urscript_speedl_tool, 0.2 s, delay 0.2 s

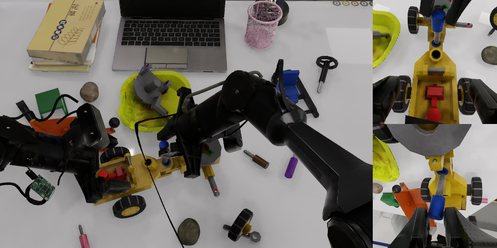R -38 597 362, -60 79 9, 9 18 -98, 17. L -130 621 333, 65 72 23, 33 0 -94, 79. Camera 726, 0 83 56, 100 0 0

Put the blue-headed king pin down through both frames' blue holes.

speedl(in_tool([-0.002, 0.002, 0.002, 0.00, 0.00, 0.00]), a=5) # right
rq_move(255) # right
speedl(in_tool([0.000, 0.000, 0.000, 0.00, 0.00, 0.00]), a=5) # left
rq_move(27) # left
